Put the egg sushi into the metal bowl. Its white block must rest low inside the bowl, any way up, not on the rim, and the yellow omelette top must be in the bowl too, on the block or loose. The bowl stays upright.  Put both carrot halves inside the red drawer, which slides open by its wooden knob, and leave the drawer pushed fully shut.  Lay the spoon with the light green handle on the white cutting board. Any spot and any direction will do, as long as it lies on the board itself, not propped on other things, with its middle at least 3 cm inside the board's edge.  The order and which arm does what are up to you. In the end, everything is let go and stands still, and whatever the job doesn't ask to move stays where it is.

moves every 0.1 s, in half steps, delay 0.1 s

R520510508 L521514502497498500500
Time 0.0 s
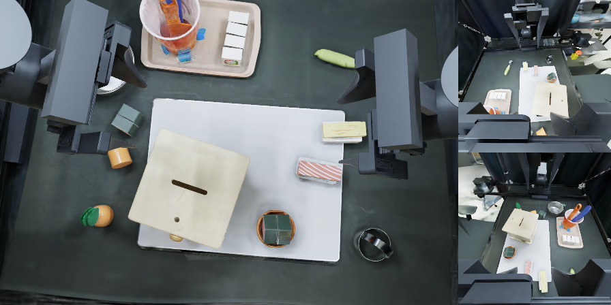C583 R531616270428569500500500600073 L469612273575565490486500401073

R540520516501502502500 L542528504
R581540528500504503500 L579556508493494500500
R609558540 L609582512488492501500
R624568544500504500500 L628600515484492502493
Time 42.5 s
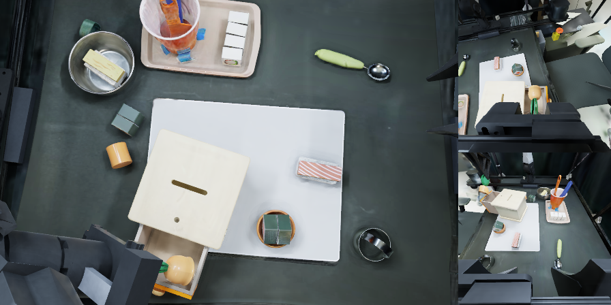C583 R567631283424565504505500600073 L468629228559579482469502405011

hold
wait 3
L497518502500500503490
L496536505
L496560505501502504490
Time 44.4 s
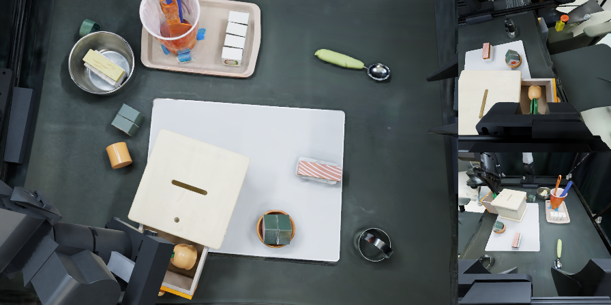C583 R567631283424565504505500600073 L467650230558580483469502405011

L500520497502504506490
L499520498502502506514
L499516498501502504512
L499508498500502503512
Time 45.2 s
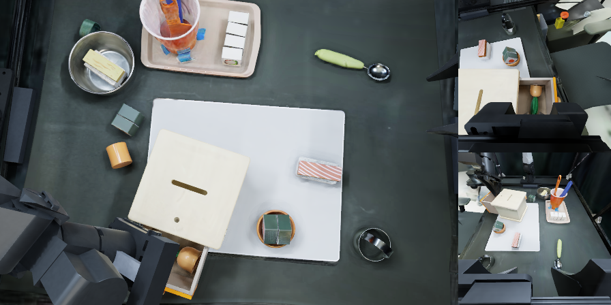C583 R567631283424565504505500600073 L467653229555581482469501405024

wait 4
L500474500
L500448500
L494426509500496500500
L487408516500492500500
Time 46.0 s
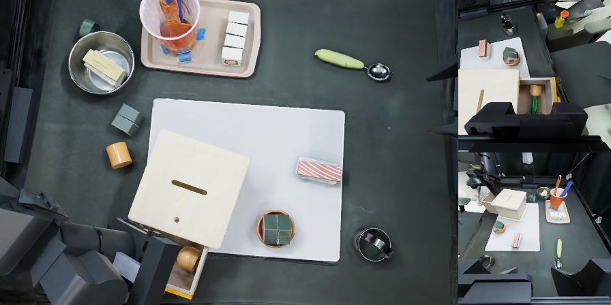C583 R567631283424565504505500600073 L467650229555582483468501405024

L460424550500474500509
L434440581501458502509
L407462617501438502518
L391482643503426505510
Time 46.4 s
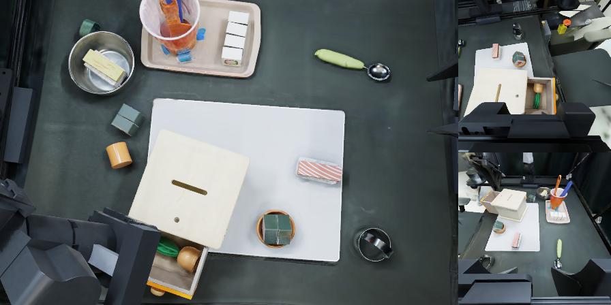C583 R567631283424565504505500600073 L461640236558581488480500402037

L386512651505420507517
L391532648503418505508
L410556619504430502511
L430570596504442502500
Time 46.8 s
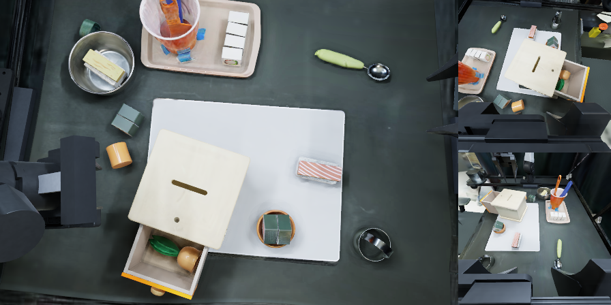C583 R567631283424565504505500600073 L443644257556582510516502401054

L459558560502460499505
L480542538499470496500
L502512516498482490500
L512494504495488486500
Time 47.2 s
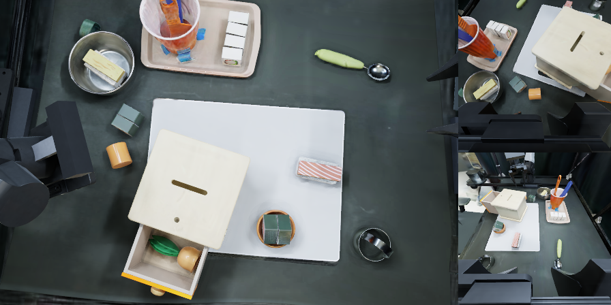C583 R567631283424565504505500600073 L436655266549585521530507405058

L516484498495492486500
L513484501496492488500
L510486503498492490500
L508486504499494491500
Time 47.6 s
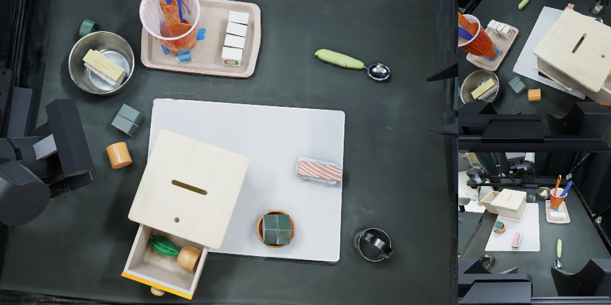C583 R567631283424565504505500600073 L437655265551583521532505405058

L507488503497496492500
L504492502
hold
hold
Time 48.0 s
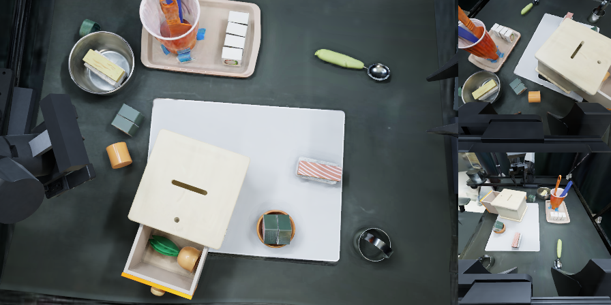C583 R567631283424565504505500600073 L438653266554582521534502406058

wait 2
L506514501
L511526505501498502500
L520542508
L525552507
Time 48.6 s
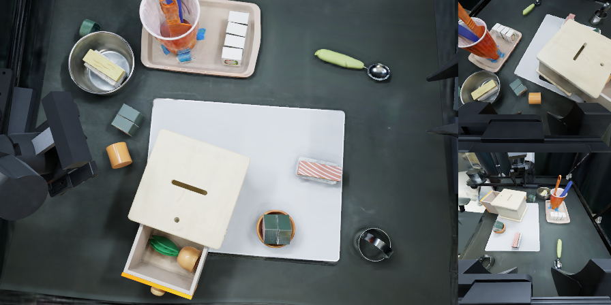C583 R567631283424565504505500600073 L439656267553582523536502407058

L528554505
L530552501
L531544495496506498500
L530538494496506498500
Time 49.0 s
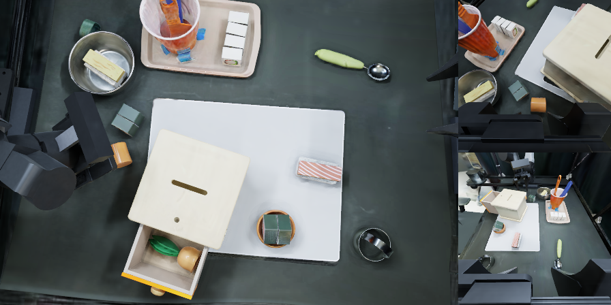C583 R567631283424565504505500600073 L442665270551582526539505408058

L525528490496506498500
L515528494498506501500
L507522493498508504500
L506514491497508502500
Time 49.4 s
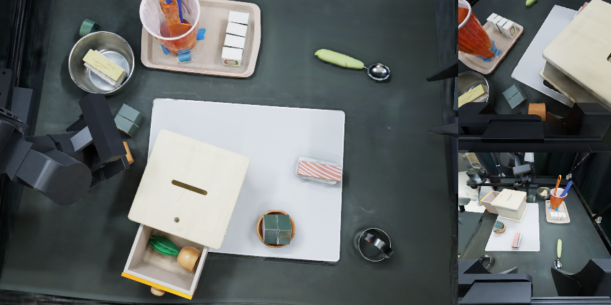C583 R567631283424565504505500600073 L445668270553581525539503408058

L503510490497508502500
L499510491498508504500
L495510493499506506500
L495510493499506506500
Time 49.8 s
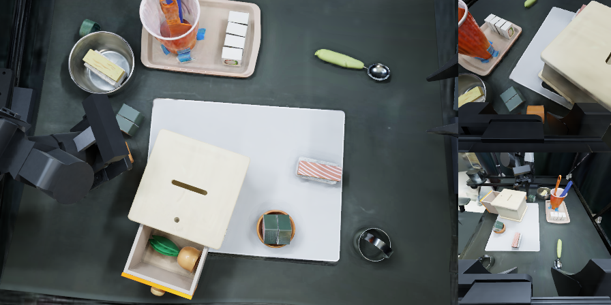C583 R567631283424565504505500600073 L446668270554580524539502408058

L494510495499506506500
L494508495499506506500
L496506498
L499504498
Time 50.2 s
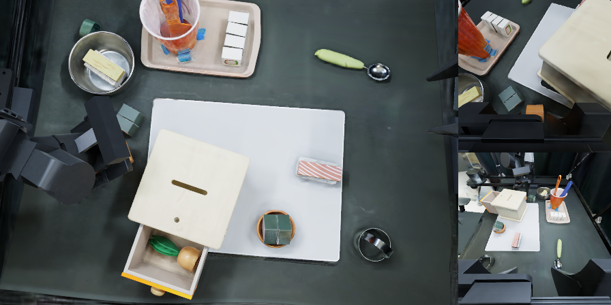C583 R567631283424565504505500600073 L446669269553582523537502407058

L500502500
hold
hold
hold
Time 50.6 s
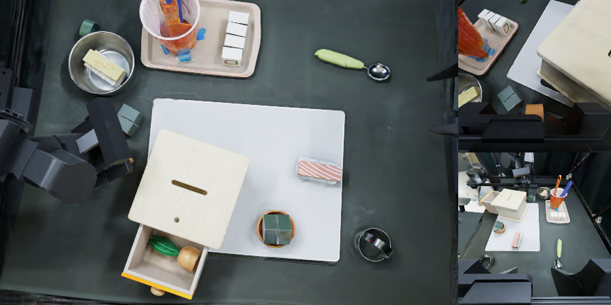C583 R567631283424565504505500600073 L446669269552582522536502407058

L500498500500498500463
L500498500500498500463
L500498500500498500475
L500498500500500500485
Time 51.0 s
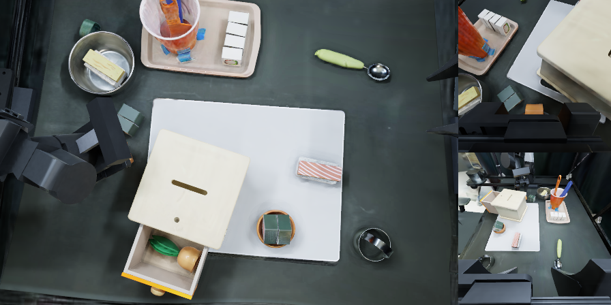C583 R567631283424565504505500600073 L446669269552582522536502407037

L500498500500500500485
L500498500500500500485
L500472500
L500446500
L494402485500502500490
L491368470497506500490
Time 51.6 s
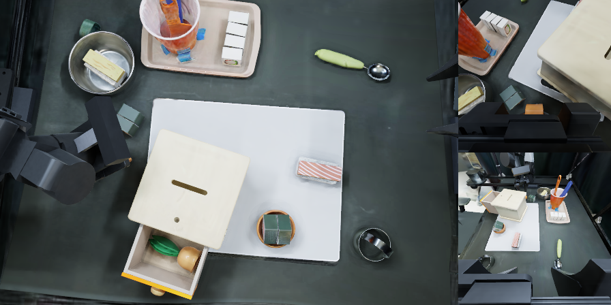C583 R567631283424565504505500600073 L446664269552582522536503407037

L479360453498510504490
L464368449501512512490
L475402444505520521490
L493428439507528527490
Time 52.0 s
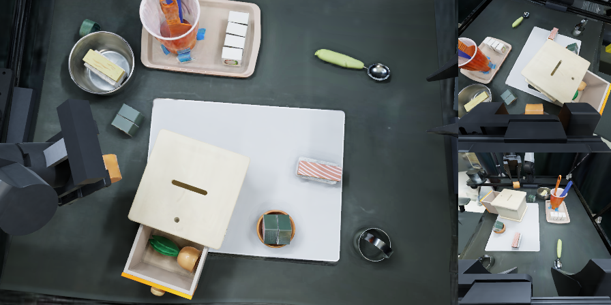C583 R567631283424565504505500600073 L448639257557581514527497404037

L534462420507542534490
L561480403504556537490
L580496392504566537490
L588504392503570535490
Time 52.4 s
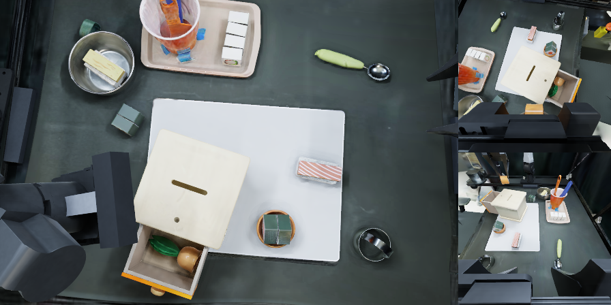C583 R567631283424565504505500600073 L460634241545589504506502400037

L579508410502566530490
L567510428504560527490
L539508455506546523490
L521504471507536520490
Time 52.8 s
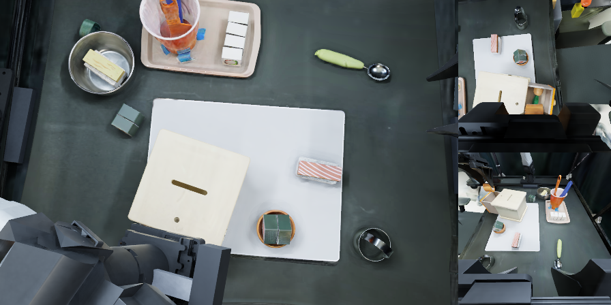C583 R567631283424565504505500600073 L476636226535594493478501402037

L499504491506524515490
L487502502505516511490
L483502507504510509490
L487500506502506506490
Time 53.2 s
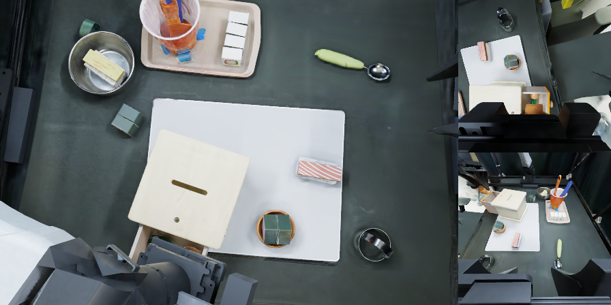C583 R567631283424565504505500600073 L476637225529595492470502405037

L492500503
L497500502
hold
hold
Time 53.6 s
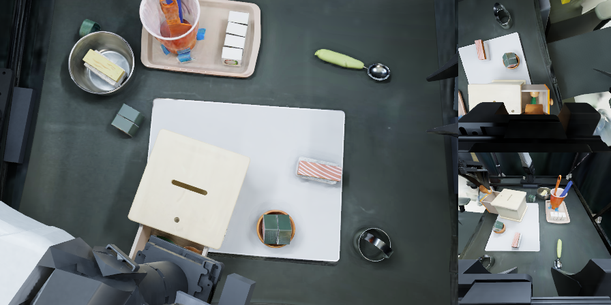C583 R567631283424565504505500600073 L475637225527596492468501405037

hold
hold
hold
hold
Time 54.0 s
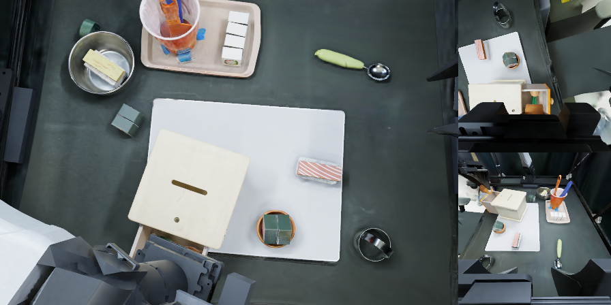C583 R567631283424565504505500600073 L475637225527596492468501405037

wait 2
L501514502
L502526503
L503544505
L503554505
L507554500
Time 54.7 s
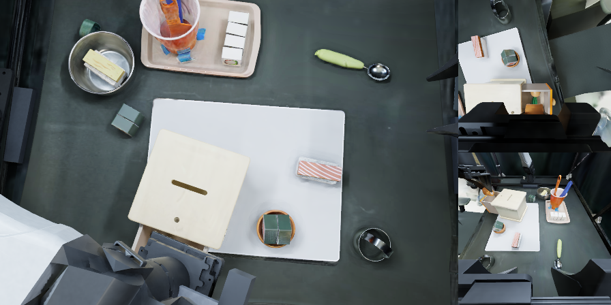C583 R567631283424565504505500600073 L474643227524597494468502405037

L511548495497502492490
L514536492495502489490
L515528490495502489490
L513518491493502490490
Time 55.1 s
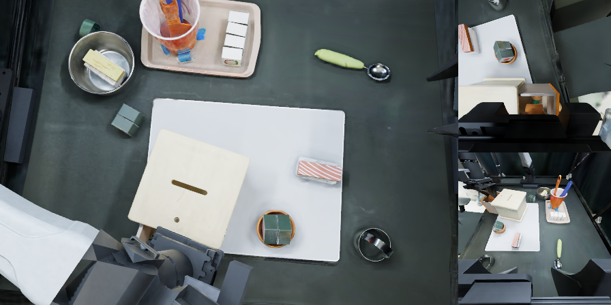C583 R567631283424565504505500600073 L474652227523597495468503405037

L511510492493502490490
L510504493494502492490
L507500495497500492490
L507500495495500493490
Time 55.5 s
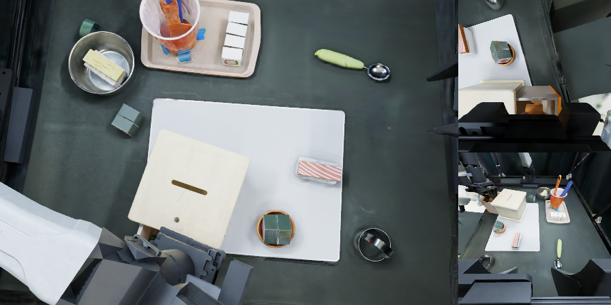C583 R567631283424565504505500600073 L475654227524597494468502405037

L507498495495500493490
L507500495495500493490
L507500495495500493490
L507500495495500493514
L507500495497500495507
L505500497499500496506
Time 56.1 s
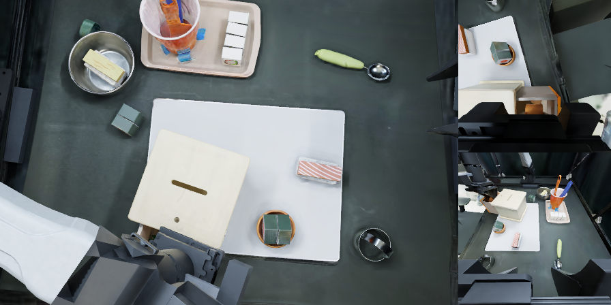C583 R567631283424565504505500600073 L474654225525596491467499406048

L509502506
L503500508
L499498508
L499498508
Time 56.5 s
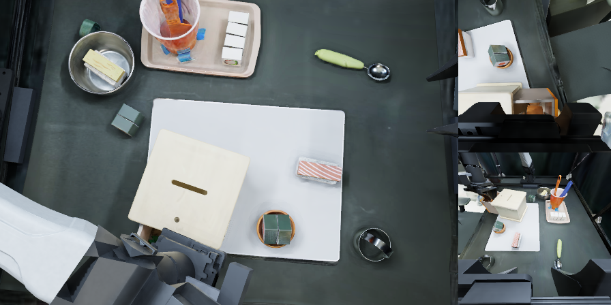C583 R567631283424565504505500600073 L476654225527596490467500406043

L499498508
L499498508
L497498507
L499498508
L497498507
L497498507
L497498507
L497500507
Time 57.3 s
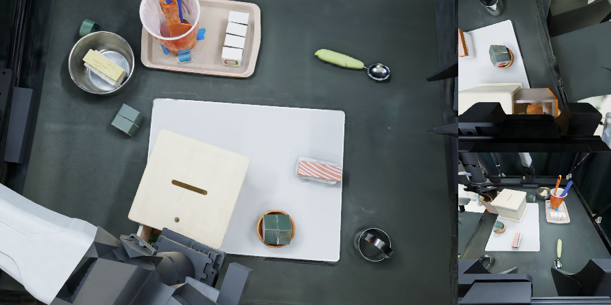C583 R567631283424565504505500600073 L476654225527596491467501406043

L498500504
L498500504
hold
hold
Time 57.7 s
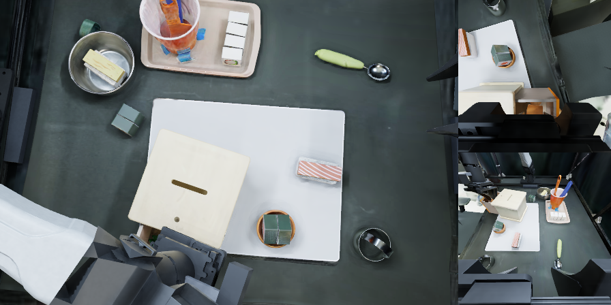C583 R567631283424565504505500600073 L476654226528596493468502405043

hold
hold
L498474497
L498448497
L498428490498510501500
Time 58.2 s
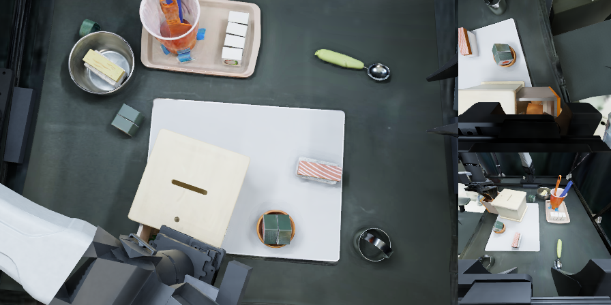C583 R567631283424565504505500600073 L475651228526596494468503405043

L495422479500518500500
L481444467511540502500
L468468459522558507500
L455496446533576506489
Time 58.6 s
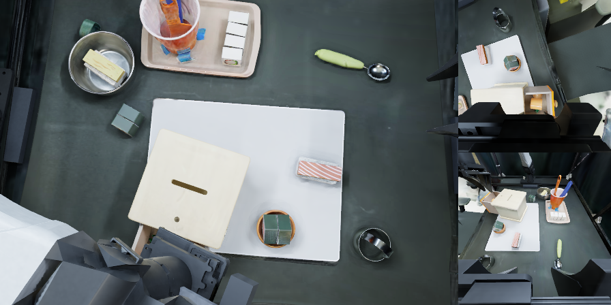C583 R567631283424565504505500600073 L477637226530595494457507410043

L448508441539586507489
L451514444542590500488
L462512446540592494500
L469520449539590490490
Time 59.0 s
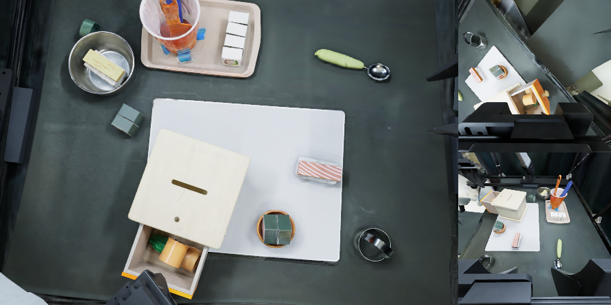C583 R567631283424565504505500600073 L468636217527596501423522440023

L474532445537590486500
L477550443536588482492
L481552435530586476495
L490542426520582469491
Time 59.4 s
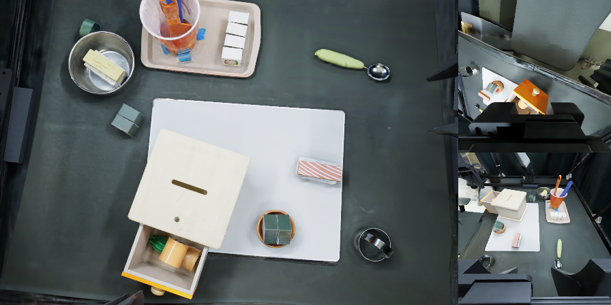C583 R567631283424565504505500600073 L461646213530595512406532487012

L496528417509580464500
L512526423499566464495
L525530431493554469500
L541540447487534475500
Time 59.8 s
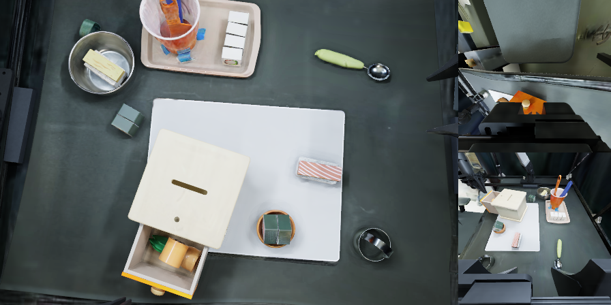C583 R567631283424565504505500600073 L457654208543590510412539525008

L551544461485520482500
L550538467481512487500
L545536471482508488500
L528528470485506493500
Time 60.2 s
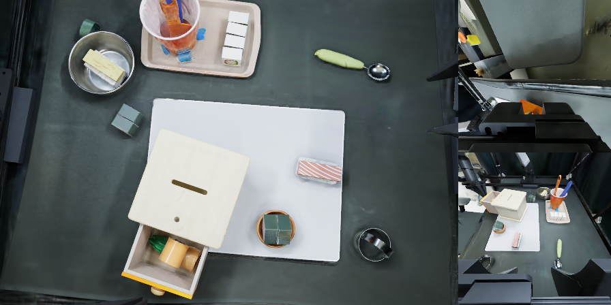C583 R567631283424565504505500600073 L464660208548587505416545530008

L514522468487506495500
L505518469489506498500
L500520473492504499500
L498520477493504500500
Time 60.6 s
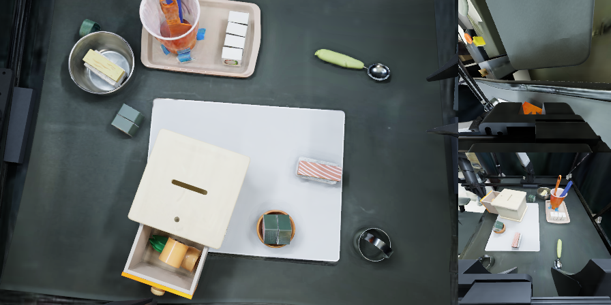C583 R567631283424565504505500600073 L466660207550586503417547530008

L498520477493504500500
L496518481493504500500
L495514486494502502500
L495508489
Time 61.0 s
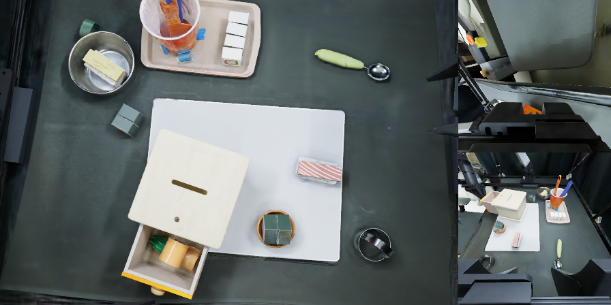C583 R567631283424565504505500600073 L466663206551586501418548530008

L496504491
L497502492
L497500495
hold
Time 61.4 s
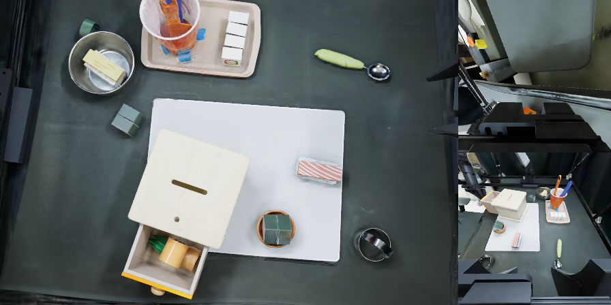C583 R567631283424565504505500600073 L466663204550587499417548529008

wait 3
L504498512
L509498523
L514498541
L520494557
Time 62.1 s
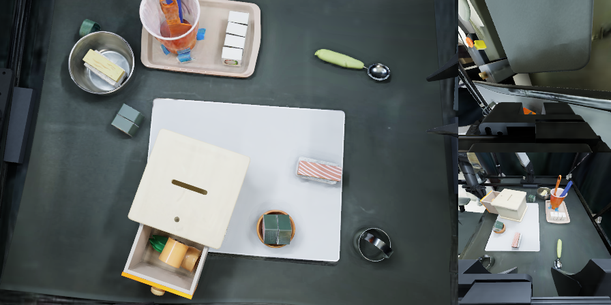C583 R567631283424565504505500600073 L465665206549587500417547530008

L530482570
L537466569494500495500
L539460566491500491500
L539462563493502490500
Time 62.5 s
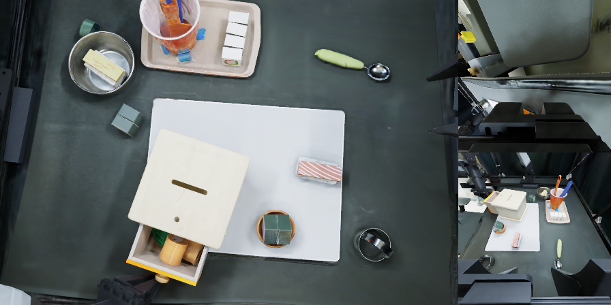C583 R567631283424565504505500600073 L468667218546589502415544529008

L538466557493502490500
L536468551496504491500
L533468540496504491500
L530468532495504489500
